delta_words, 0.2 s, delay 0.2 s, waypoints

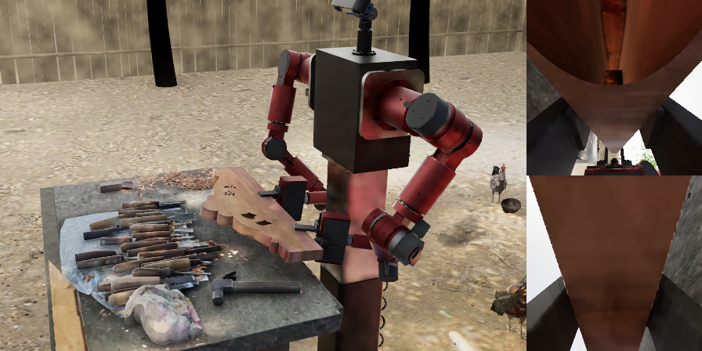R -4 777 1890, -92 -12 -38, -13 99 1, 33. L 101 794 1665, -99 -13 -1, 13 -99 -1, 32. Camera 876, 0 34 94, 100 0 0

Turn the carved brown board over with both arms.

R right 9 down 11 away 4 tipleft 1 close 33 L right 7 down 7 away 2 tipright 1 close 32
